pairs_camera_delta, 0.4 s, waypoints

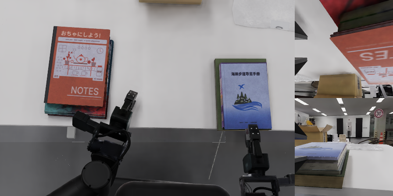R 314 100 1080, -1 -92 38, 1 38 92, 29. L -50 2 1127, 31 -69 66, 17 -64 -75, 31. Camera 1152, 0 -22 -98

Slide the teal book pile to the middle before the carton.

R: position x=+0 y=-5 z=+1 rotation rx=+0.0 ry=-0.1 rz=+0.0 grip=+1 | L: position x=+0 y=+0 z=+0 grip=+1
